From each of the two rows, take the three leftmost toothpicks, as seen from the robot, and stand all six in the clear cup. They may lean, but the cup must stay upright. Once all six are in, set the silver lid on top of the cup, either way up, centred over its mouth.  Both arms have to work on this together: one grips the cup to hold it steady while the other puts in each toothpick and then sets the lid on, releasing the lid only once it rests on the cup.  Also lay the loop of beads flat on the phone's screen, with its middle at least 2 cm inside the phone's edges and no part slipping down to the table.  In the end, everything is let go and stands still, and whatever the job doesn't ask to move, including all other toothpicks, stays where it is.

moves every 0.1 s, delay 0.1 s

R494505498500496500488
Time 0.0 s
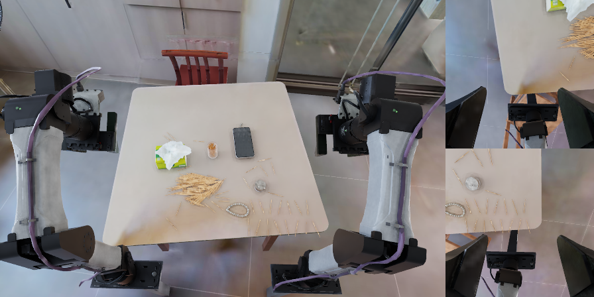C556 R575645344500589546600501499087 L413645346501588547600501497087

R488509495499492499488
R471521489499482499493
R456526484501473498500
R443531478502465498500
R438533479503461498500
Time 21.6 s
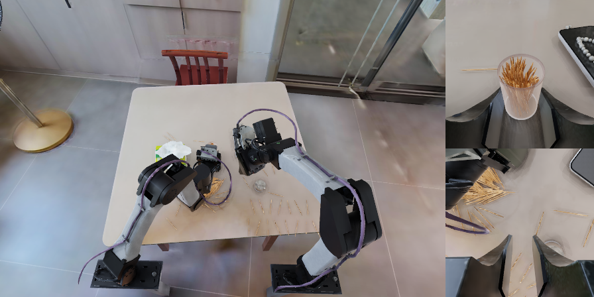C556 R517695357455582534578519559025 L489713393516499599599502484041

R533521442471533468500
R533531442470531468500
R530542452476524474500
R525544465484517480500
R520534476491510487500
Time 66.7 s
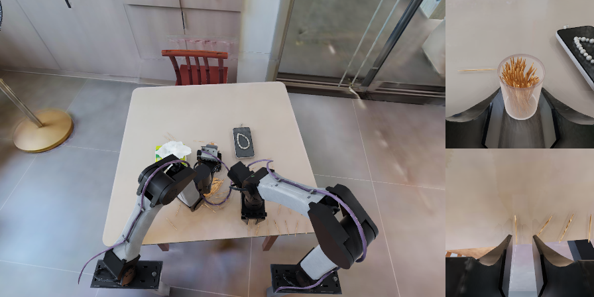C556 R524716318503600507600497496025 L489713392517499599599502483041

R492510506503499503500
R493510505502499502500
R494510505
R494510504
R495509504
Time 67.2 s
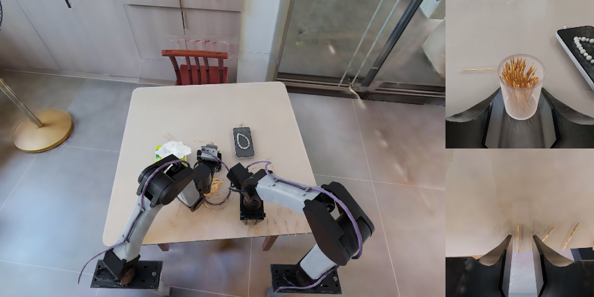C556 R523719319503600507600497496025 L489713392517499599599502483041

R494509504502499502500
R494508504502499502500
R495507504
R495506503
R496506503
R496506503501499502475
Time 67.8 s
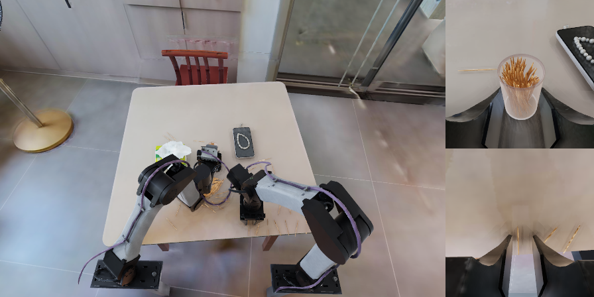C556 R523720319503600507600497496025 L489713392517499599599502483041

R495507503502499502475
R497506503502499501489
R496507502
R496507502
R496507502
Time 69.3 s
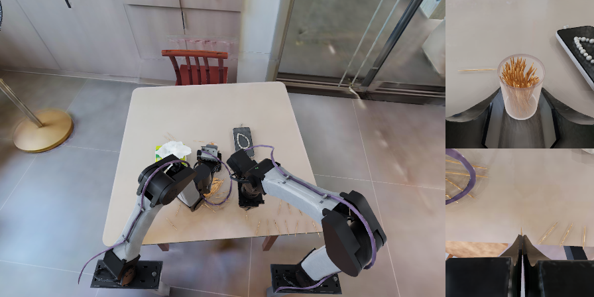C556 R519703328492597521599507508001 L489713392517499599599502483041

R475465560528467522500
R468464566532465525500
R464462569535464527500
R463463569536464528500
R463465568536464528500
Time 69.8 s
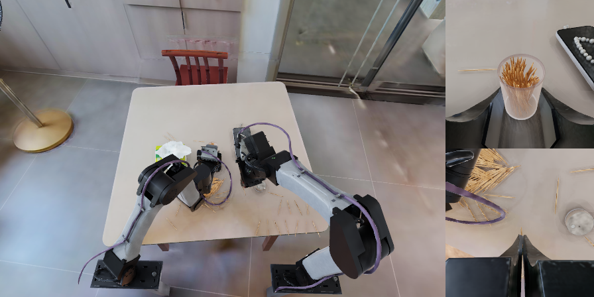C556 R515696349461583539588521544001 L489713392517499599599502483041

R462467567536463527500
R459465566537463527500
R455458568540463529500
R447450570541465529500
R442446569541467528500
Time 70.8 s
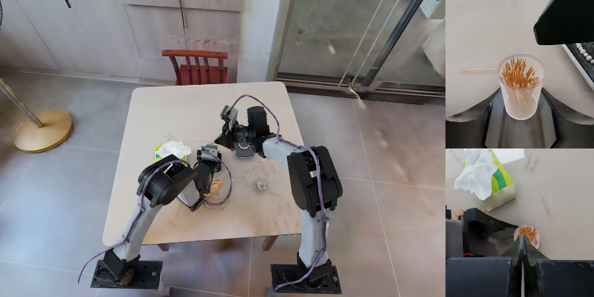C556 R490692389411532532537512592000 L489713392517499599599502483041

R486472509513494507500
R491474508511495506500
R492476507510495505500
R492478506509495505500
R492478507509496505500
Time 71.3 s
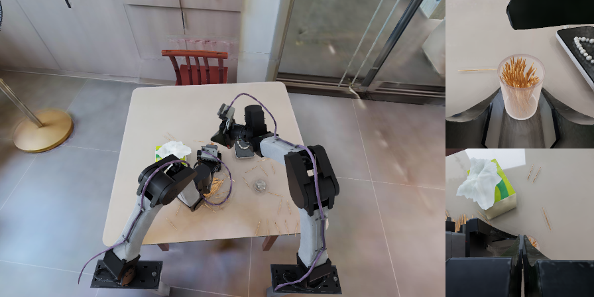C556 R487690390409527530533508594000 L489713392517499599599502483041

R493480506508497504500
R496486504506498503500
R498493501503498501500
R499498500
hold
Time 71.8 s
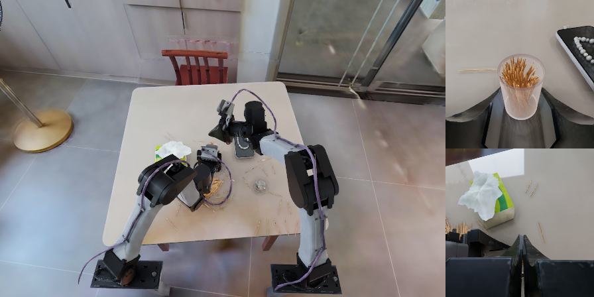C556 R485684392407522529530502595000 L489713392517499599599502483041

R500502500
R501504499
R501504499
R501504499
R501504499
R501504499
R501503499
R501503499
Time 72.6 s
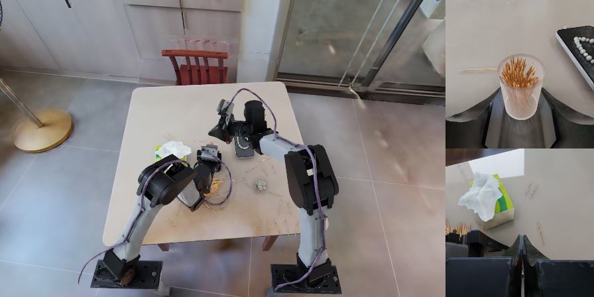C556 R485684392407522528530502596000 L489713392517499599599502483041

R500502500
hold
hold
hold
hold
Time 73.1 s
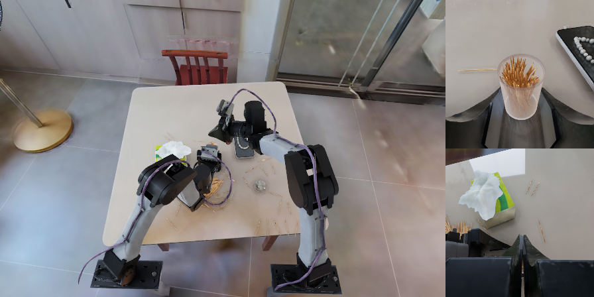C556 R485685392407522528530503595000 L489713393517499599599502483041

hold
R508499499500502499500
R516498497499504497500
R536499490495513491500
R554498483490522486500
R562494480485533482540
R561489484483541480540
R553497484478546479538
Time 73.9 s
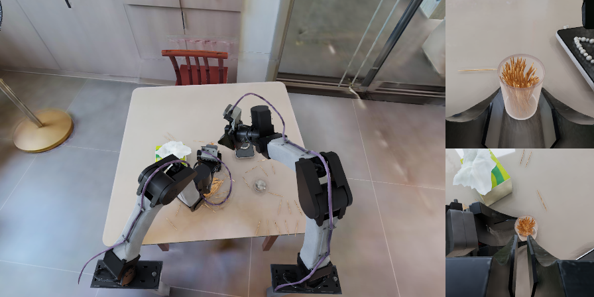C556 R497687387418539541548509587025 L489713393517499599599502483041

R550511480472550479512
R545520475469552480506
R544516476469554481500
R542505481473557484500
R539502483475559487500
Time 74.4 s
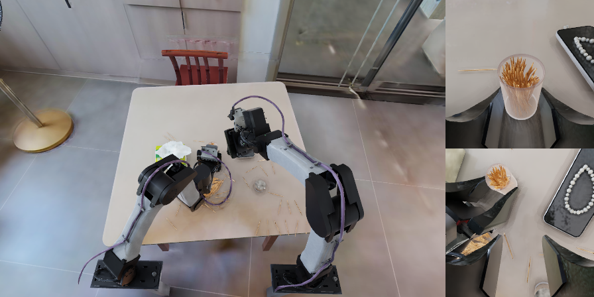C556 R510691379460573556588514545049 L489713393517499599599502483041

R535513481474561491500
R531524476472561493500
R526526474473562497500
R521520474476562499500
R515516475480563502500
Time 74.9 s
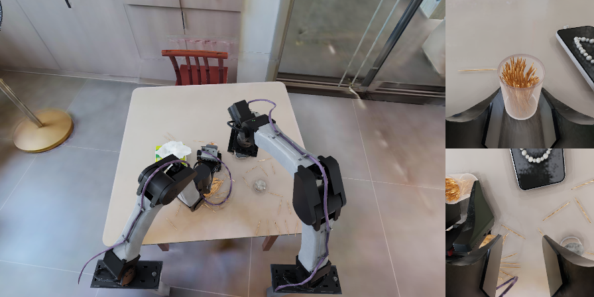C556 R515695375499590543597512477049 L489713393517499599599502483041

R510514476482563504500
R506515476483564505500
R503516477483563506500
R500518477484561506500
R498518477485558507500
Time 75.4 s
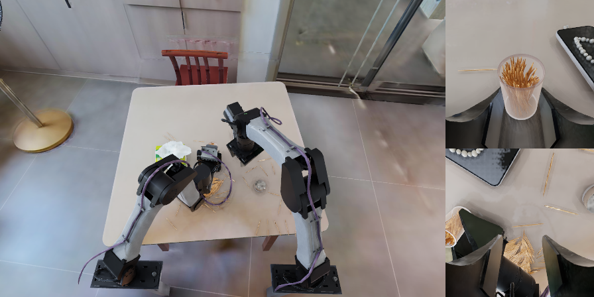C556 R514701371513598516550508414049 L489713393517499599599502483041

R498521480487548506500
R497524483489539504500
R500526484490526502500
R502527484491516499500
R503520487493509498500
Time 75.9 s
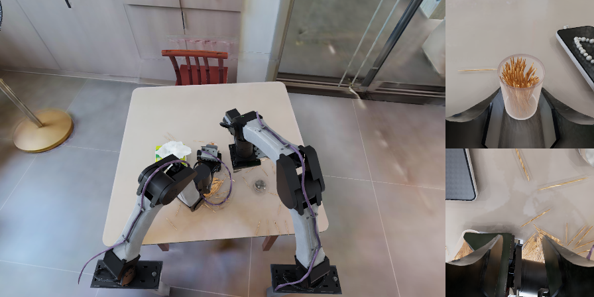C556 R512708368510599503510502400049 L489713393517499599599502483041

R503512490496506499500
R504508490496504499500
R505507489496504498500
R506506489496503498500
R506506489496503498500
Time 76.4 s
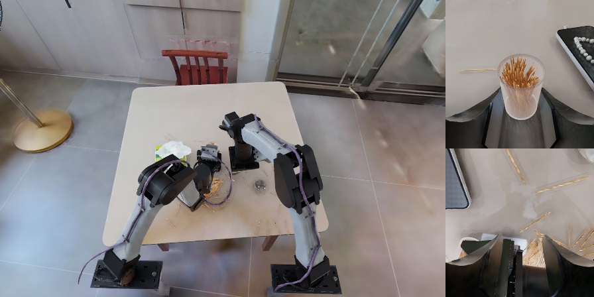C556 R511710368510599502507501400049 L489713393517499599599502483041

R505505490496502498500
R503501494
R502499496
R503499496
R502499496
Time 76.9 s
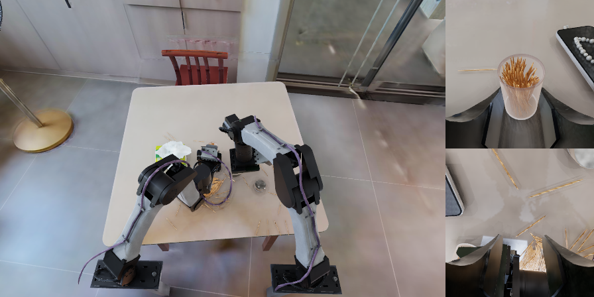C556 R512711366511599500504499400049 L489713393517499599599502483041

R502499496
R502499497
R501499498
hold
hold
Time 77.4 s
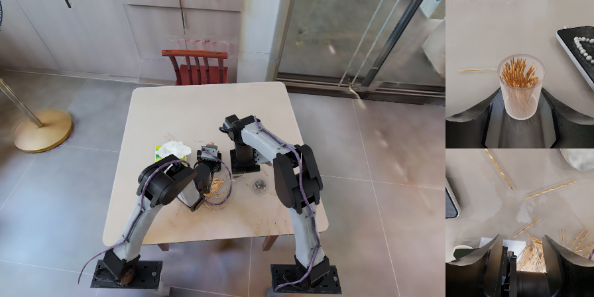C556 R512711365512599498504498400049 L489713393517499599599502483041

hold
hold
R498508501501500500508
R496516501501500500508
R496520502501500500505
R494521505
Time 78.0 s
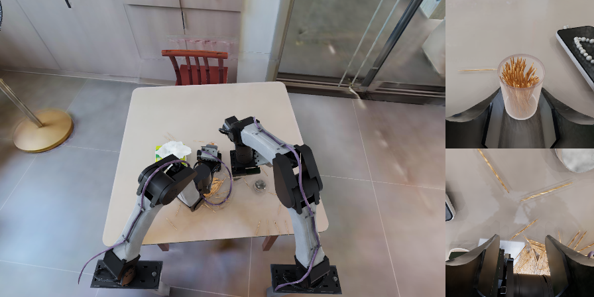C556 R512713364512599497505496400057 L489713393517499599599502483041

R495520508
R496518508
R496516507
R497515507
R497515506
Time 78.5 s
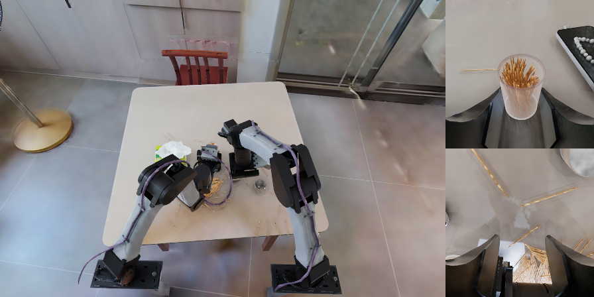C556 R512716364512599497505496400057 L489713393517499599599502483041

R497516505
R497516505
R497515505
R497513506
R497512506
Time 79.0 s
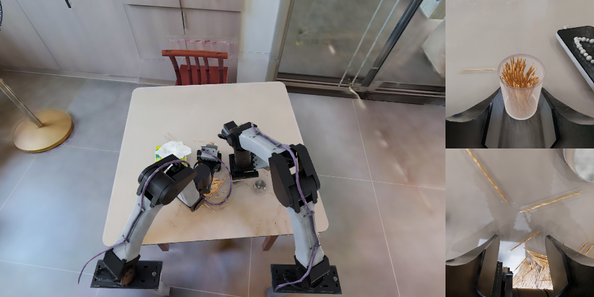C556 R512719364512599497505497400057 L489713393517499599599502483041

R497510505
R498510505
R498510505501500501460
R498510504501500501460
R498508504501500501460
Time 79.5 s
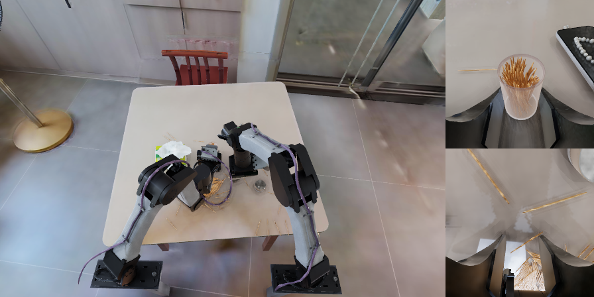C556 R511719364511599497505497400030 L489713393517499599599502483041

R500507504501500500481
R501507505502500499493
R502507503
R502507503
R503507501
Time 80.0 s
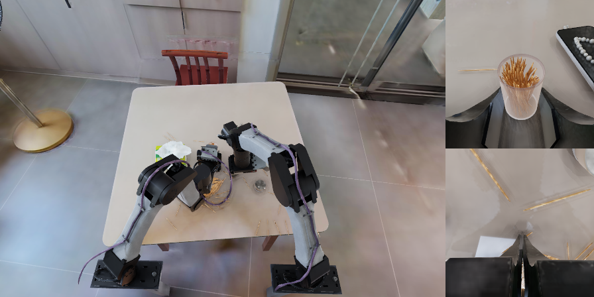C556 R510719365510600498505497400000 L489713393517499599599502483041

R503507501
R503507501
R504501501
R504494501
R505484501
R505473503
R506470503
R506468502
R507473499
R507476498
R506477498
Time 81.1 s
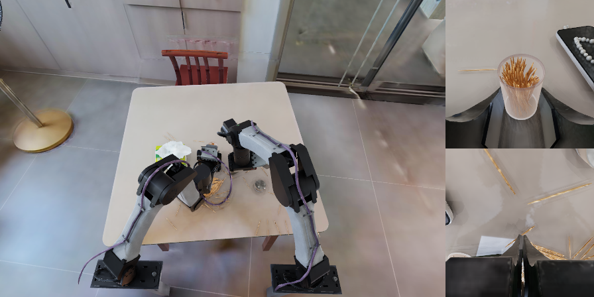C556 R510717366510599499505498400000 L489713393517499599599502483041

R506477499
R505477500
R505480499
R504484498
R504487497
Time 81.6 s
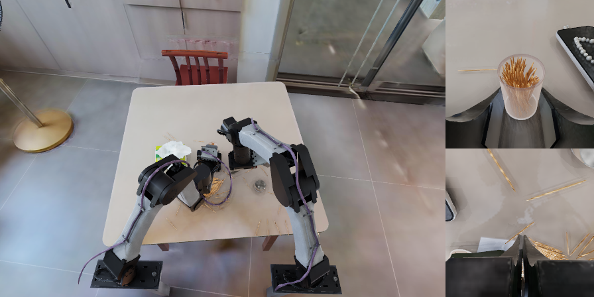C556 R511714365512599497505497400000 L489713393517499599599502483041

R502487500
R500490502
R500495502
hold
R500502501
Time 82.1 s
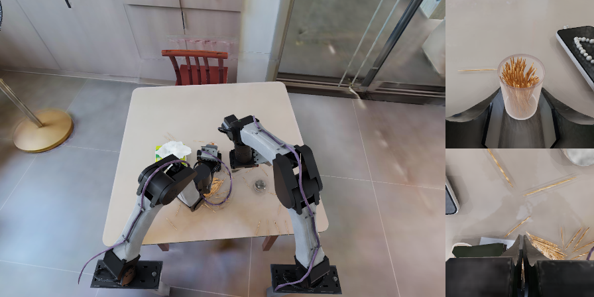C556 R511711365512599499505498400000 L489713393517499599599502483041

R500502501
R499502501
R499502501
R499502501
R499502501
R499502501
R499502501
R499502501
R499502501 L500500500500500500522
R499502501 L500500500500500500522
R499502501 L500501500500500500515
R499502500
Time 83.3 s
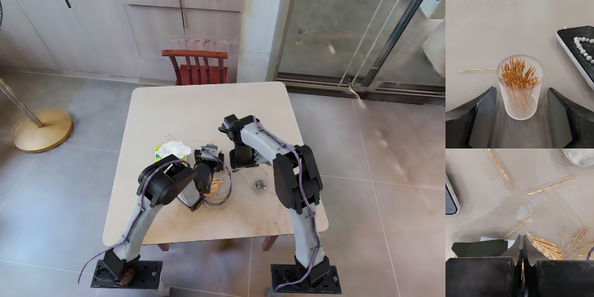C556 R512711365512599499505498400000 L489713393517499599599502483062

R499502500
R499502500
R500502500500497500525 L499498493
R500501500500493500525 L498496485499500500500
R500499501500483500518 L495484465495500500500
R501498502501474500500 L494468450492500500500
R502496503501465499500 L497463438491500499500
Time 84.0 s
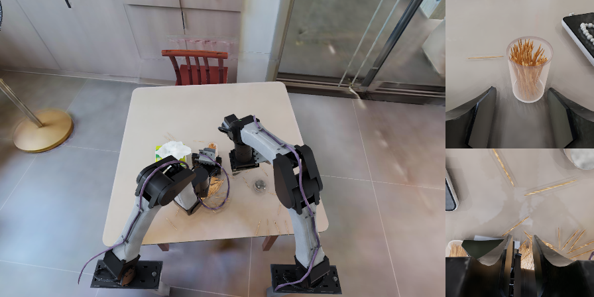C556 R511710365511599500517498402024 L485712384516505599599504484062

R503496503501459498500 L497476433490500499500
R503495504502456498500 L492503437487499502500
R504497503502454497500 L488519445486497505500
R504499502501453497500 L489518462489496505500
R503498504502453498500 L490512473492496504500
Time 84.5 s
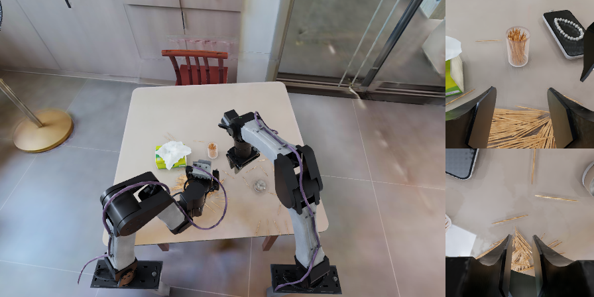C556 R512708365510599506559499419024 L485702363519511598598500481062

R501498505502452498500 L491510484494497503500
R500499505502452498500 L492509489495498503500
R496500506503452499500 L494508493496498503500
R494502506503452500500 L496507493496499503500
R488506506502452500500 L496506494497499503500
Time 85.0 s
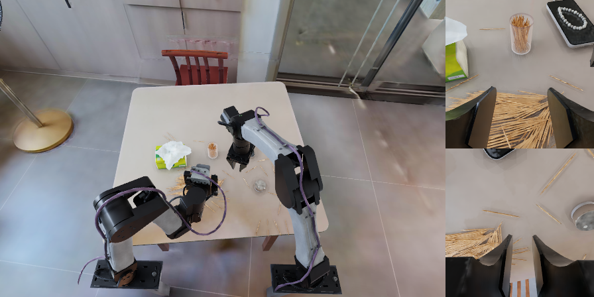C556 R514706367507599512593498463024 L484704360517514598599500483062

R482508505502451501500 L497506494497500503500
R476511505502451502500 L497505495497500503500
R474515504501450502500 L498504496
R474516505500451503500 L499502498
R474516505501451503500 L500502499
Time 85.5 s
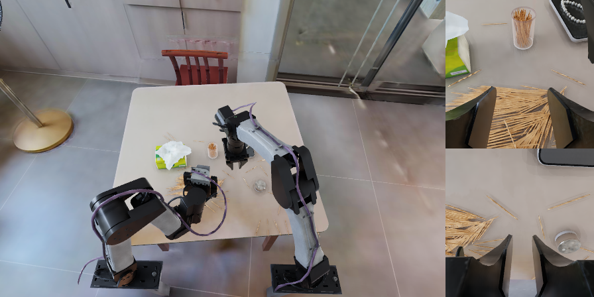C556 R511706368500599516598497518024 L483705358516517597599502483062

R475515505501454503500
R475514504501456503500
R476513504500462504500
R479512503500467504500
R482511501500475504500
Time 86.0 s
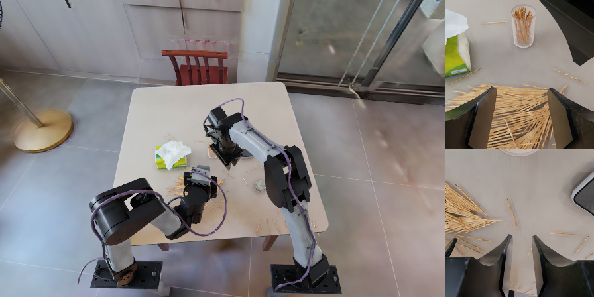C556 R505709370491599514577498564024 L483705358516518597599502483062

R484511500500481503500
R485510500499488503500
R486510499499492503500
R487510499499495503500
R488509498498496503500
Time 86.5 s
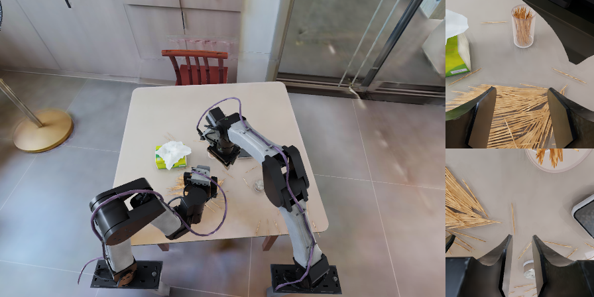C556 R504709371488598513565498576024 L483705358516518597599502483062

R488509497498497503500
R489508498499498503500
R492505499
R496502500
R500502500
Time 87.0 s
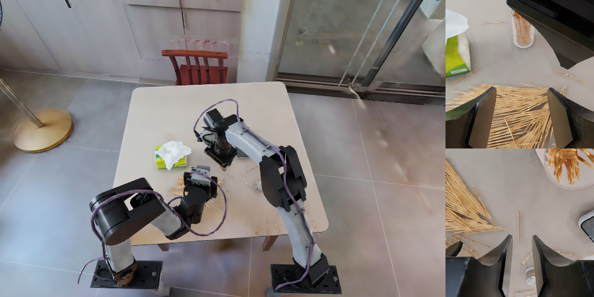C556 R501711371485598512563500578024 L483705358516518597599502483062

R502502499
R503502498
R503502498
R503502498
R503502498
R503502498
R502501499
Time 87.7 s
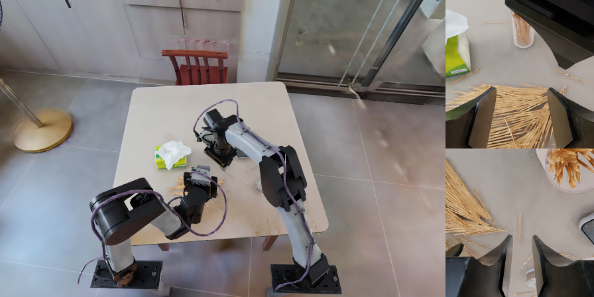C556 R501712371485598512563501578024 L483705358516518597599502483062

hold
hold
hold
R499507501
R498515501
R497519500
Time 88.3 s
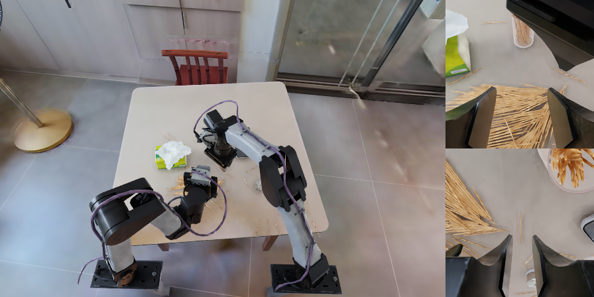C556 R501713370485598511563501578024 L483705358516518597599502483062

R497519500
R497516501
R497513501
R497511501
R497510500
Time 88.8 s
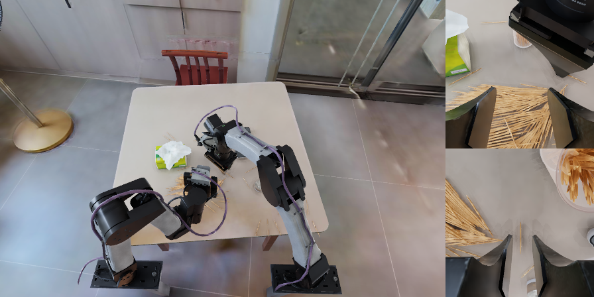C556 R501718370485598511563501578024 L483705358516518597599502483062

R498511499
R498511499
R498511499
R498511499
R499509498
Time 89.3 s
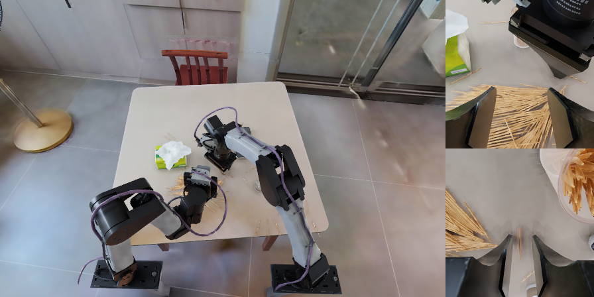C556 R501719371484598512563501578024 L483705358516518597599502483062

R499510498
R499510498
R499510498
R499510498499500499475
R499510498499500499475
R499509497498500499489
R498509495
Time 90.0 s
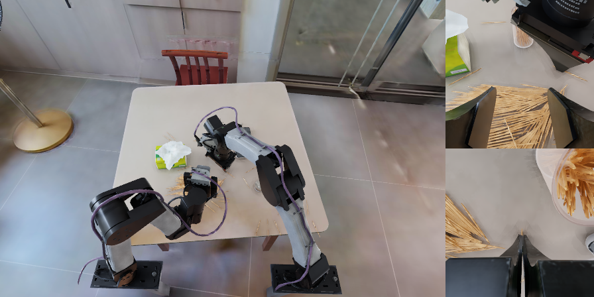C556 R501719371485598513563499578001 L483705358516518597599502483062

R499509495
R499509495
R498509495
R498509495
R499503495
R499496495
R499485495
R498474496
R497471497
R497473497
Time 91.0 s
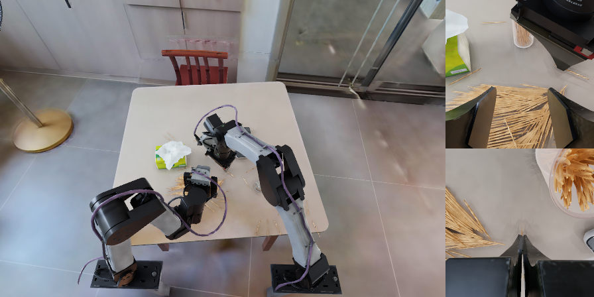C556 R500717372485598513563499578001 L483705358516518597599502483062

R499482494
R500486494
R499488495
R498488496
R497488498
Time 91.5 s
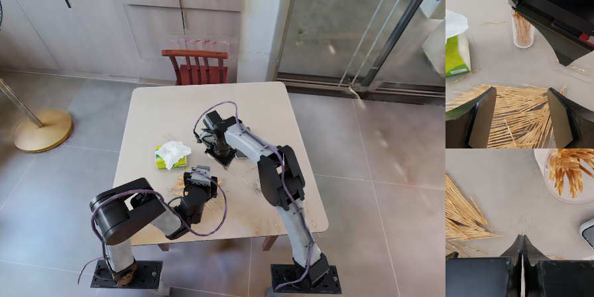C556 R501714371486598512563500578001 L483705358516518597599502483062

R497488498
R497489498
R498493498
R499496498
R499496499
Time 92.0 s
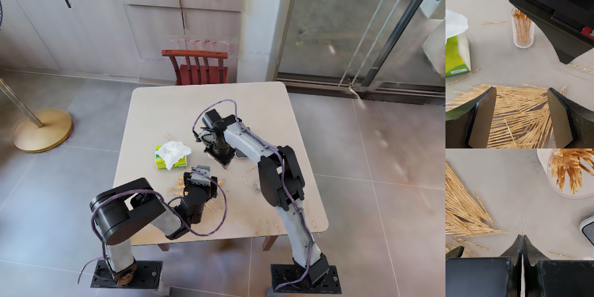C556 R500712371485598511563501578001 L483705358516518597599502483062

R500497501
R499497501
R499497502
R499497502
R500498501
hold
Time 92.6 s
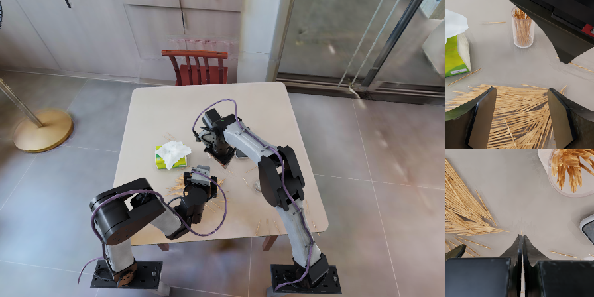C556 R500711371485598511563501578001 L483705358516518597599502483062

hold
R501496502502499504500
R502494504504498507500
R506485509509496516500
R507474517514493525500
R508463528520491534500 L501500508502500499500
